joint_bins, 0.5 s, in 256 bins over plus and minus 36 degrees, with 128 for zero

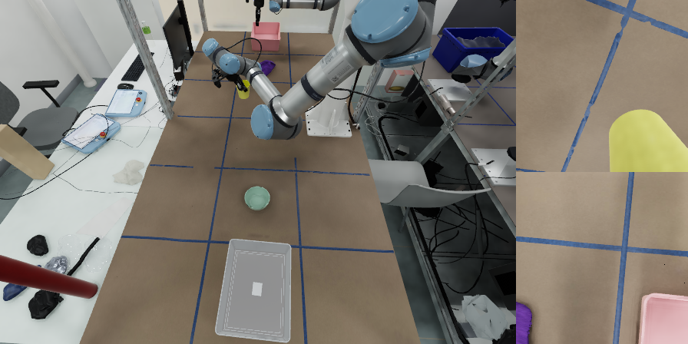R joints 91 -97 98 -81 137 2, 463 -803 230, 10 6 -99, 8 -100 -5, 35. L joints -46 -149 -75 -78 -151 -69, 495 17 229, -44 -26 -86, 33 -94 11, 7. Camera 375 1119 1004, 3 -58 -82, -100 -4 0

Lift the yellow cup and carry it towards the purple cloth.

128 128 128 128 128 128 103 128 127 128 129 128 127 0
